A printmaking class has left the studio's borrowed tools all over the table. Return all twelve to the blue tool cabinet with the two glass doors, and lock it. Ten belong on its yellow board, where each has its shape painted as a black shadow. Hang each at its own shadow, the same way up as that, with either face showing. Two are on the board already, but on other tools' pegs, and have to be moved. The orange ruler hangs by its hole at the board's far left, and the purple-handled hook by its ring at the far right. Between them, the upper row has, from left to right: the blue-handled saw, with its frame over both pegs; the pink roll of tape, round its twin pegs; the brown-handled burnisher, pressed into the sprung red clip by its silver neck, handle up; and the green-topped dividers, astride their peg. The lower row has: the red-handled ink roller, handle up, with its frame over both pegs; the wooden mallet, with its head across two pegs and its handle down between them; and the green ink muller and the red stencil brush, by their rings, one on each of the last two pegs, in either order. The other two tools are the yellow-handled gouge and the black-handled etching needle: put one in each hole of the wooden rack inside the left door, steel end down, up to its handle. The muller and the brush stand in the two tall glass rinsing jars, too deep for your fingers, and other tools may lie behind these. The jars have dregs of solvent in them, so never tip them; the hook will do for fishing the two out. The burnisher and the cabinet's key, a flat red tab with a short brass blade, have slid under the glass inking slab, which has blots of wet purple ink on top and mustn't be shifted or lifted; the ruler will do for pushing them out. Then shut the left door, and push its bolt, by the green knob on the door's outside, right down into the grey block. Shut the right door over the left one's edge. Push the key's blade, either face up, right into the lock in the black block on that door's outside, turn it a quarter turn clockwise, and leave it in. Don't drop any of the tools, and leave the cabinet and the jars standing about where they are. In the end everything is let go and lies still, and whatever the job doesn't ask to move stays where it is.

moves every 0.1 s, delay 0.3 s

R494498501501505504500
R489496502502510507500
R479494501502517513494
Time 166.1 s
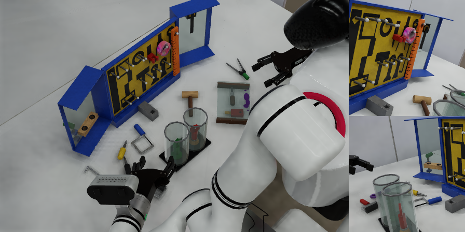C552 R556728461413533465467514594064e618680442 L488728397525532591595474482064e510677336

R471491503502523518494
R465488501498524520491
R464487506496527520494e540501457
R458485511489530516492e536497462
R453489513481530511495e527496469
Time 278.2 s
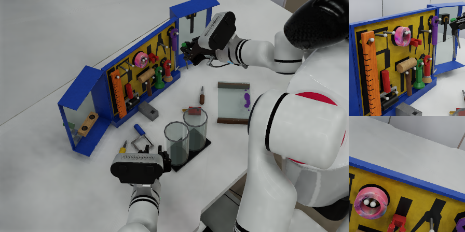C552 R504710472438550560557476579011e604680438 L486724402505542591600500494022e520664299

R494498507498503505490
R500499504e498498503
R500499502
R501498503
R501499503
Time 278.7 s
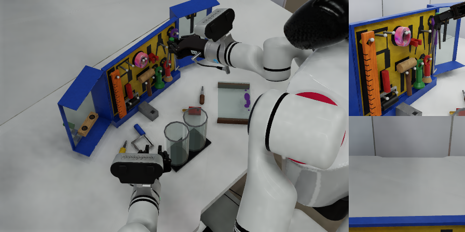C552 R497708473434542562569500573011e601679440 L486724402505542591600500494022e520664299

R502499503
R501499502
R501499502
hold
hold
hold
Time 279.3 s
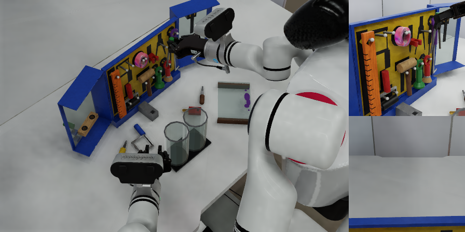C552 R497707474434542562569500572011e600678441 L486724402505542591600500494022e520664299

hold
R499500502501501501490
R497500503501502502490
R494501503e489493510
R490501504e487489516
R491500508
R491501507
R491503506
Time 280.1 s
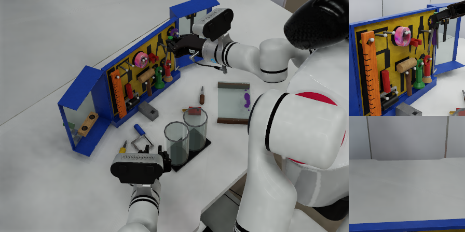C552 R495707476435541564570501571011e598677443 L486724402505542591600500494022e520664299

R492504506e488488514
R495506503e488487516
R498506504
R499505501
R499502499
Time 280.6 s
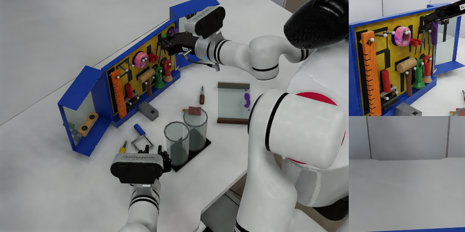C552 R491709479435541564570501571011e594673447 L486724402505542591600500494022e520664299

hold
hold
R499501498
R499501498
hold
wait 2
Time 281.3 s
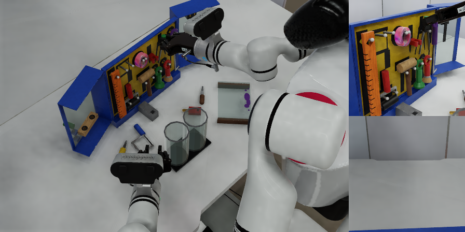C552 R491711480435541564570500571011e593672449 L486724402505542591600500494022e520664299

hold
R500500500500500500514
R500500500500500500511
R500500500500500500508
Re496495505
Re496495505
R501499503
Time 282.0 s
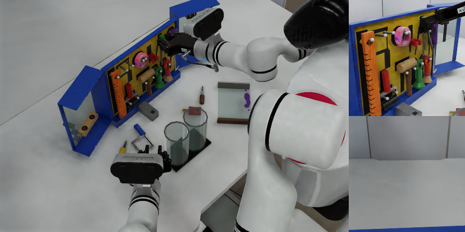C552 R491711479435541564570500571021e593672449 L486724402505542591600500494022e520664299

R501500502
hold
R508498493
R514496486
R521497480496502499500
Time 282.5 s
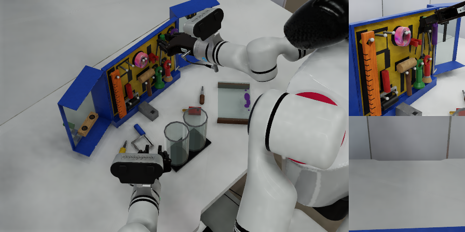C552 R491710479435540564570500571021e593671449 L486724402505542591600500494022e520664299

R526499477492504499500e502501499
R527508472484509498500e495501493
R527514474479513497500
R524523469475517497506
R525532469473520496506
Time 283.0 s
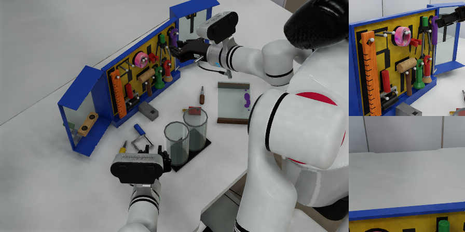C552 R503710470441550564576507565021e593672448 L486724402505542591600500494022e520664299

R521534469475522495500
R519533474477523494500
R516531476480522494500
R516531479482523493500
R511523484488518495500
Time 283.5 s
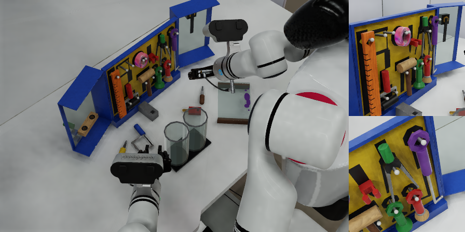C552 R515727455468580550595524521026e584669443 L486724402505542591600500494022e520664299

R506515489493512496500
R503507494496505498500
R499500497
hold
hold
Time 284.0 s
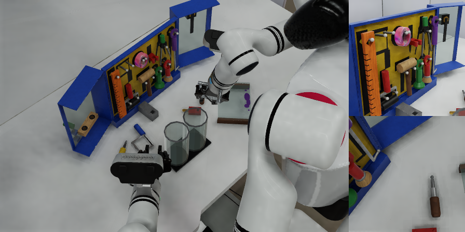C552 R521738448489592539598517489026e575663443 L486724402505542591600500494022e520664299

hold
R500504509
R499507518
R500513530
R500518536e504492519
R500523534e502492516
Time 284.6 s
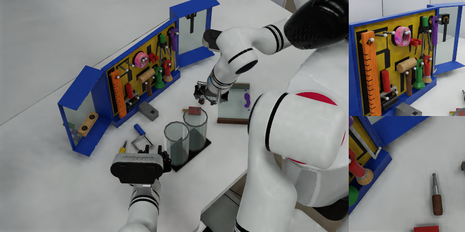C552 R520739451488592538598517489026e576662445 L486724402505542591600500494022e520664299

R497523530
R498522517
R500521509
R499518503
R499516502
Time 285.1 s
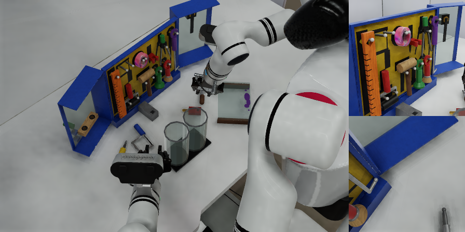C552 R520750466488591539598517489026e578661449 L486724402505542591600500494022e520664299

R499514501500500500495e493497495
R499513501500500500495e492495495
R497505501
hold
R499500498500500500478
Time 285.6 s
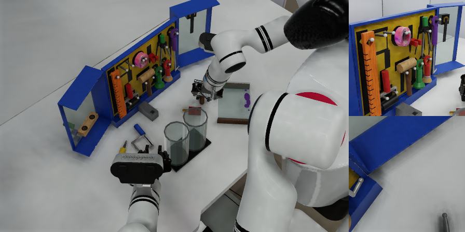C552 R520759468489592539598517488023e577661447 L486724402505542591600500494022e520664299

R499500499500500500478
R499500499500500500487
R499500500500500500487
R500500499500500500487
hold
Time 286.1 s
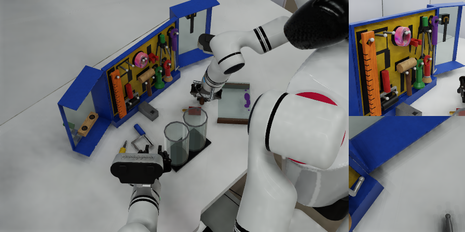C552 R520759468489592539598517488014e576661447 L486724402505542591600500494022e520664299

hold
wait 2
R500491501
R500482500
R499477502501507506490
R497476502501513512490
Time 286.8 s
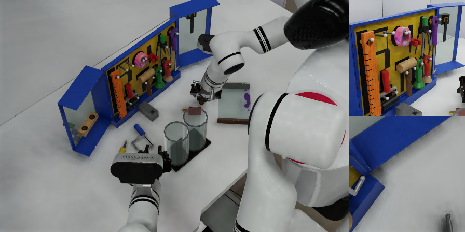C552 R520758467488592538598517489014e577661448 L486724402505542591600500494022e520664299

R496474502500518517490
R494472501499523522490e516503515
R492473499497523524490e516505511
R490475499496522524490
R489477499495522524490
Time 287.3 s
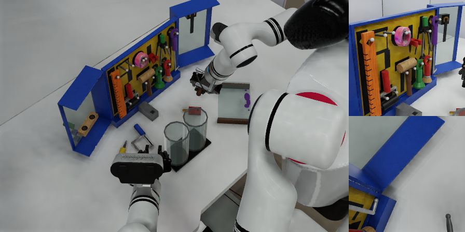C552 R517744466476587543583541462014e582662453 L486724402505542591600500494022e520664299

R488478496493521525490
R487480494491520525490
R487481495491520525490
R486482495490519526490e513511494
R485482494488517527490e513509495
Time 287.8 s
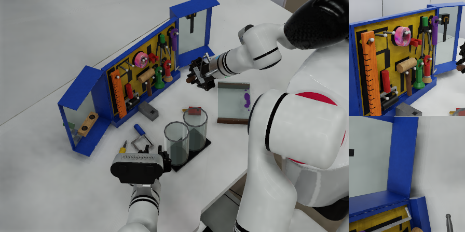C552 R510731464456576548534564431014e590668453 L486724402505542591600500494022e520664299

R484482498487516526490
R484483499486515526490
R482484499485514527490
R482486501484514526490
R481489504484512525490e508505494
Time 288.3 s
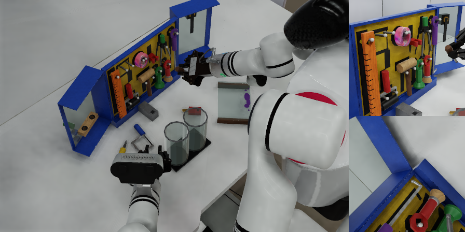C552 R501721463438560551477548415014e597674449 L486724402505542591600500494022e520664299

R480490506484510524490e505503497
R484493510490506517490
R488497510493505512490
R493500504496502506490
R498500500e497497506
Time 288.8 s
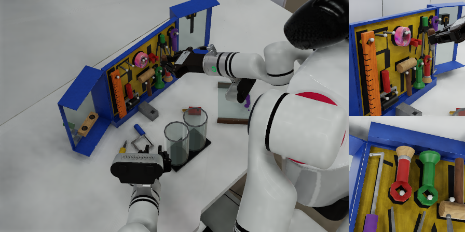C552 R491715466425543551446506416014e602677445 L486724402505542591600500494022e520664299

Re497496507
R500499502
hold
hold
R499499501501500501490
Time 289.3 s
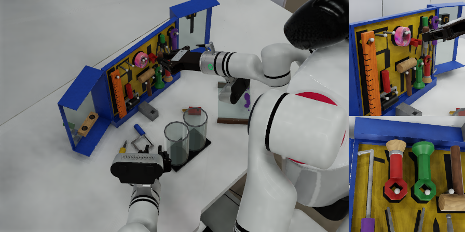C552 R490715467424541551445500417014e602677445 L486724402505542591600500494022e520664299

R498500502501500503490
R498502502501500503490
R497502503501500502490e493494510
R496501503e489491513
R495497508
R495499507
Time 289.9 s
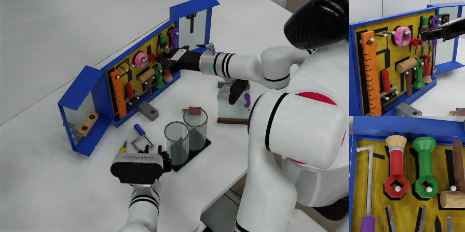C552 R489716467423538551445498417014e602677446 L486724402505542591600500494022e520664299

R495500505
R495500505e490492509
R494500505e488490510
R494498507
R495498506
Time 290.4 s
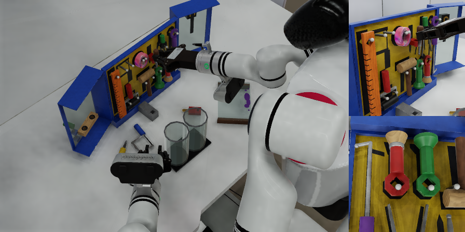C552 R487716469423538551444498417014e599674449 L486724402505542591600500494022e520664299

R497499503
R498499501e495496503
Re496497502
R499499502
R499499502
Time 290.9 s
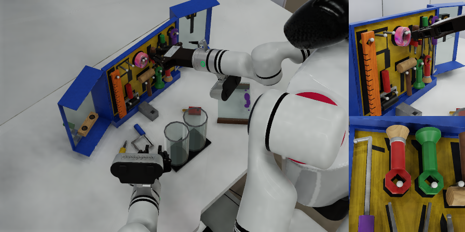C552 R485715471423538551444499417014e596672451 L486724402505542591600500494022e520664299

R499499502
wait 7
R500499501501501501514
R500499501501501501509
R500499500500500500506
Re498496504
Re497497504
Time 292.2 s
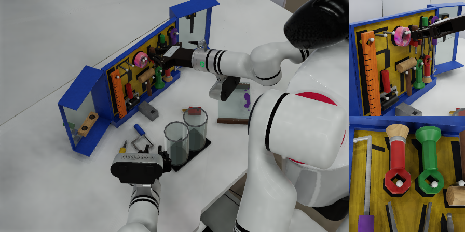C552 R484715471423536552444499417022e595671452 L486724402505542591600500494022e520664299

hold
hold
R508499494 L497509494495497499500
R516497488 L493517488491494499500
R518497488501498498500 L487531477484489499500
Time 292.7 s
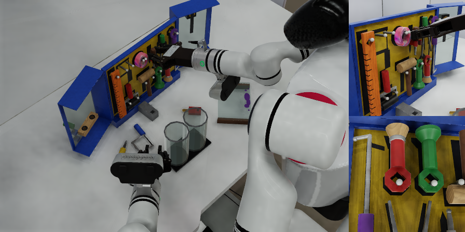C552 R484715471423537551444499417022e596671453 L486724402505542591600500494022e520664298

R517498491502495496500 L484540471479485498500
R518500493505487491500 L482542468478485499500
R520500495509480487500 L482538470479488500500
R514500503506488492500 L485521482487494503500
R514500504509485492500 L486512489491497505500e504507504
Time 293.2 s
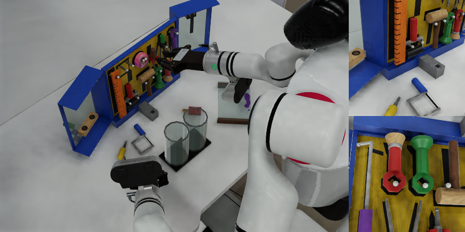C552 R492713463420540544455506411022e601669458 L481741391490567574598494519022e518659294

R518501495514474489500 L491515489491495502500e518518507
R522500506519472490500e527460534 L498511493495497500500
R521500509521472491500e528464525 L501503499
R522503507521474493500
R522503507522474495500
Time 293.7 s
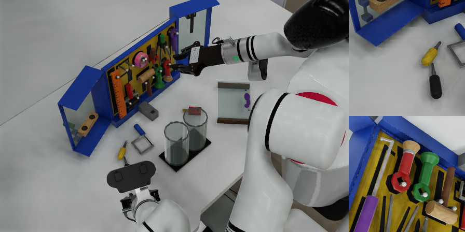C552 R500713462415548520496533406022e611654474 L475749384482578559596500530022e514658294

R521503508524474497500
R520503511526475499500e528492502
R521505509526476500500e532503495
R522507508525478501500
R522508507526479502500
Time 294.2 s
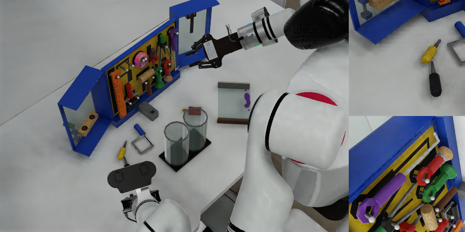C552 R509714464414550500537565434022e623643480 L475750384482578559595500530022e515658295

R522509506527480502500
R522510504526480503500
R521508504526481504500e524531469
R521510502526483504500
R519508501527483505500
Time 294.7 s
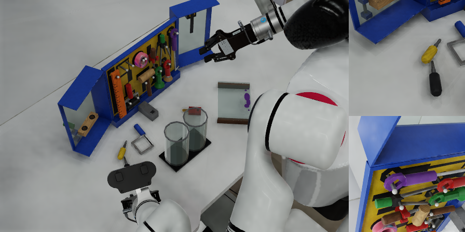C552 R519714469413549489548587503022e639651472 L475750384482578559595500530022e515658295

R517506504527485505500
R517506504527485505500
R516505505529485506500
R516505505528487506500
R516505504528487505500
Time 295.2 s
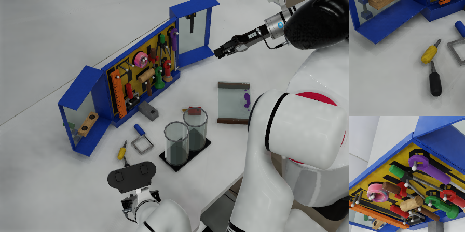C552 R528717472413547488533575558022e647661460 L475750384482578559595500530022e515658295

R515504506530488505500
R514504505529489505500e503512477
R514505504527490504500
R510504502520492503500
R507502501513495502500
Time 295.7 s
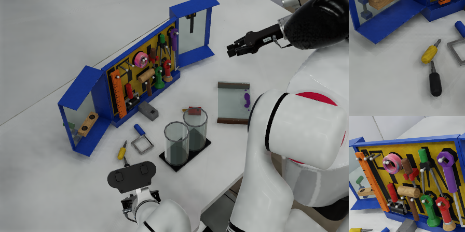C552 R537719477410544493504522597022e651667449 L475750384482578559595500530022e515658295

R502500501506498502500
hold
R499499499
R499498499
hold
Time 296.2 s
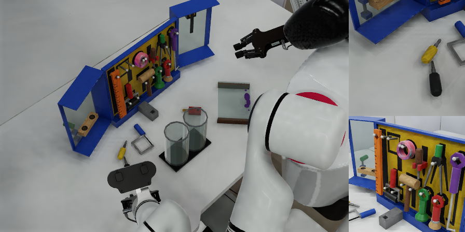C552 R541721478410543496495499600022e651670443 L475750384482578559595500530022e515658295

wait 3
L497498509
L493495518500501500500
L489491533500503501500
L487491541
L489497539501502500500
L491503533501502500500
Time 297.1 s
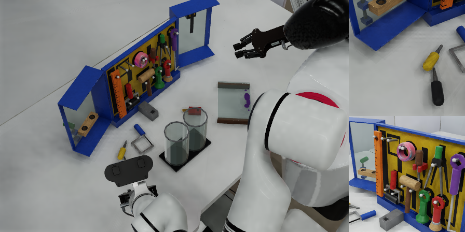C552 R541720477409542496495500600022e651670443 L472748390482579559596500529022e512661299

L494510523
L497514517
L499516510
L500514509
L500513508e503509512
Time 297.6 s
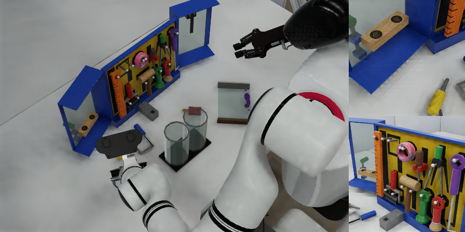C552 R541720477409542496495500600022e651670443 L468751404483579559596501527022e506667310

L501513507e504508512
L502507505
L502501503
L501499502500501500477
L501500502500501500477
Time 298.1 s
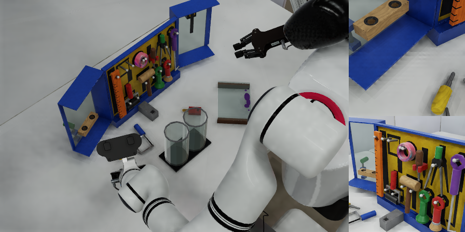C552 R541720477409542496495500600022e651670443 L467758407483579559596500527022e506670315

L500500501500500500487
L500500500500500500487
L500500500500500500487
hold
L504497500
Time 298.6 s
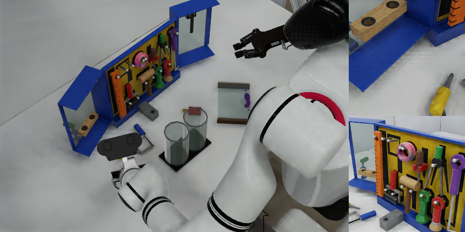C552 R541720477409542496495500600022e651670443 L467758407484579559597501526014e506670315

L507493500
L507490499
L504488498
L501485499498505505490
L499483499496509510490
L496479502493515517490
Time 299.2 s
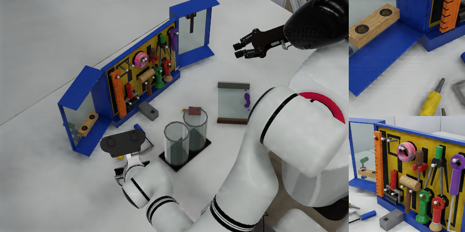C552 R541720477409542496495500600022e651670443 L470753408484578560597500526014e507670314

L494477504490520522490
L490475508489522524490
L488476509488522524490
L486478510487522523490e482496515
L485479511486523523490e480495518
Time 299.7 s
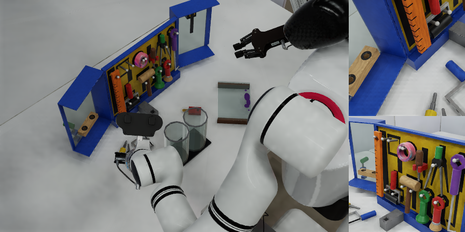C552 R541720477409542496495500600022e651670443 L469742410476580555595532495014e504668314

L484480513486522522490
L483481514485522522490
L481482514484523522490
L481482515484523521490
L479483514483522520490
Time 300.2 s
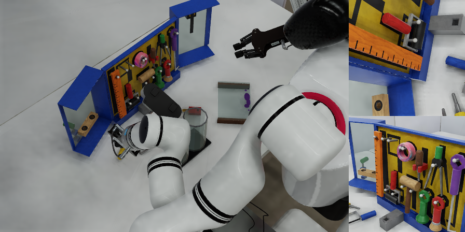C552 R541720477409542496495500600022e651670443 L462733415464581546563558449014e494663323

L479484515483522520490
L478487516482521519490
L478489515481521519490
L478490516481521518490
L478493516480521517490
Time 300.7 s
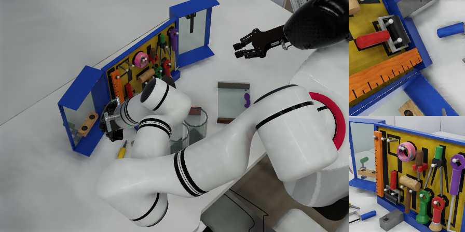C552 R541720477409542496495500600022e651670443 L452726421452579538513549414014e482654338

L479498515480519516490
L482503515481518515490
L490507512486514511490
L494508509491509508490
L497505505495505504490
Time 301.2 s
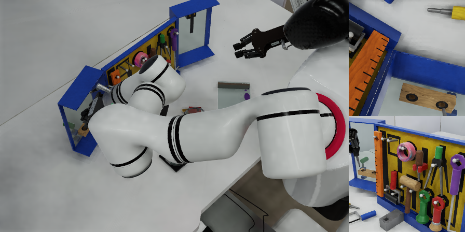C552 R541720477409542496495500600022e651670443 L441726428440575529467510406014e478647353

L500501504
L500499502
hold
hold
hold
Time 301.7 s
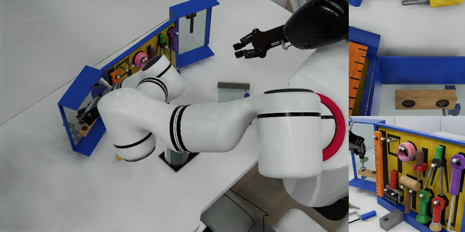C552 R541720477409542496495500600022e651670443 L439728430438573527460500408014e480646360

L499500501498500499490
L499502501
L500504501
L501504500
L499502499
L499501499
hold
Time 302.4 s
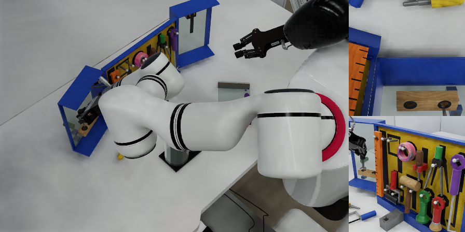C552 R541720477409542496495500600022e651670443 L439729430438574527459499409014e480646361

hold
L499501498
hold
L500504499
L500508499
L500507500
L500504500
hold
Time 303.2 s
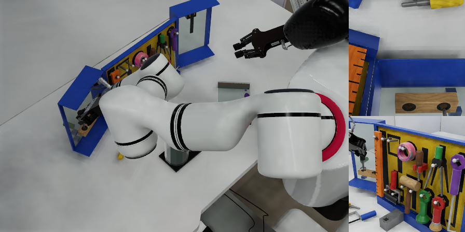C552 R541720477409542496495500600022e651670443 L439730430438574526460499409014e481647361

hold
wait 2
L500504500
L500508500
L501511500
L501512500
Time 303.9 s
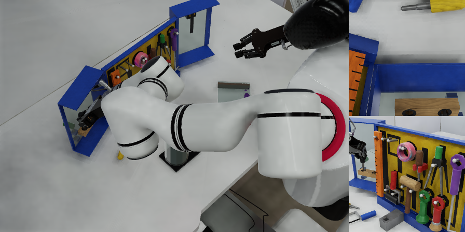C552 R541720477409542496495500600022e651670443 L439731430438574526460499409014e481648361

L501512500
L501511500
L501506500e500498503
L501502500e498496502
hold
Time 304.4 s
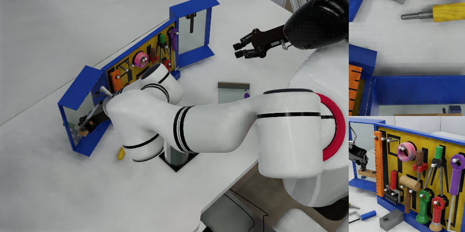C552 R541720477409542496495500600022e651670443 L439737430438574526460499409014e483650362

hold
hold
L500500501501500500514
L500499501501500500511
L500499500500501500508
hold
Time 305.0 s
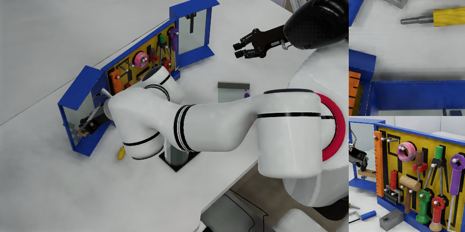C552 R541720477409542496495500600022e651670443 L439738430438574526460499408015e483650362

hold
hold
L506493497
L512485495
L516480493497504499500
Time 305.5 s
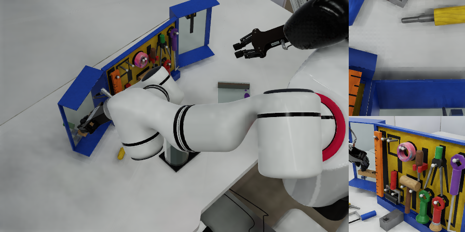C552 R541720477409542496495500600022e651670443 L439738430438574527459499409023e482649361

L518478491494507498500
L517480494491514496500
L517484498488521495500
L515490501487525494500
L516496504486528492500
